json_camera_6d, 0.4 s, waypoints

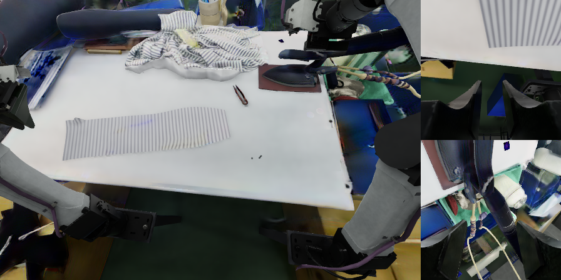R 335 -292 468, 10 -20 97, 6 -98 -21, 65. L -542 -48 489, 6 42 90, 99 -11 -2, 27. Camera 548, -5 -42 -91
{"right": {"position": [0.335, -0.292, 0.468], "rotation": [-0.993, -0.076, 0.090, 0.057, -0.977, -0.206], "gripper": 0.065}, "left": {"position": [-0.542, -0.048, 0.489], "rotation": [-0.096, -0.899, 0.427, 0.993, -0.114, -0.018], "gripper": 0.027}}

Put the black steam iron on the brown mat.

{"done": true}
